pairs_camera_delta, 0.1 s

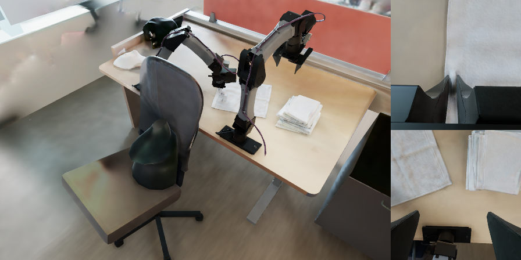R 421 -291 1183, 27 36 89, 77 48 -42, 87. L 147 -264 1548, 21 -8 98, 95 24 -18, 9. Camera 965, -1 -69 -73

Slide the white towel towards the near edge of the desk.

L: position x=-1 y=+0 z=-4 rotation rx=-1.5 ry=+0.5 rz=+0.2 grip=-9
